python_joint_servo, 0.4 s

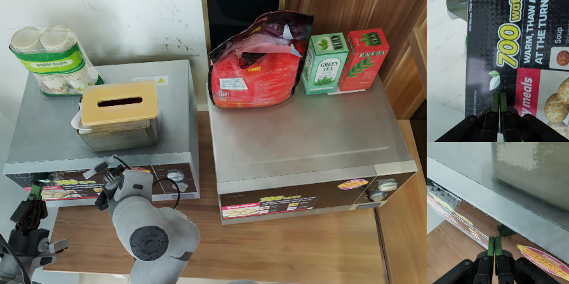R joints 41 57 34 -69 -55 167 28, 370 622 243, 26 73 -63, 95 -32 2, 0. L joints 134 55 -44 -119 -90 101 -99, 241 803 215, 86 29 41, 38 17 -91, 0. Camera 236 157 1122, 37 31 -88, 55 -83 -6
right.servo_j([0.716, 0.990, 0.602, -1.210, -0.967, 2.907, 0.482])
right.gripper.move(0.000)
left.servo_j([2.340, 0.969, -0.772, -2.078, -1.568, 1.759, -1.727])
left.gripper.move(0.000)

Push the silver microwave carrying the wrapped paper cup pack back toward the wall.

right.servo_j([0.769, 1.099, 0.590, -0.995, -0.957, 2.842, 0.447])
left.servo_j([2.258, 0.999, -0.791, -2.006, -1.615, 1.827, -1.748])
